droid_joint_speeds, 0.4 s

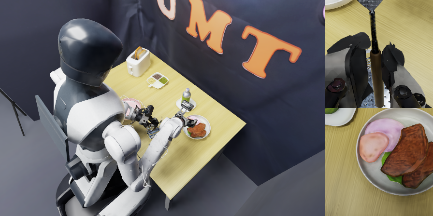R joints -89 -75 90 -127 -73 0 63, 455 -229 219, 81 16 -57, 18 -98 -2, 120. L joints 75 -65 -26 -114 74 11 -26, 293 -107 156, 53 -75 -41, -82 -57 0, 9. Camera -118 -613 1256, 39 43 -81, 74 -67 0

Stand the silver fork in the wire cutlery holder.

[0.00, 0.00, 0.00, 0.00, 0.00, 0.00, 0.00, 0.00, 0.03, -0.01, 0.02, 0.19, 0.01, -0.03, 0.20, 1.00]
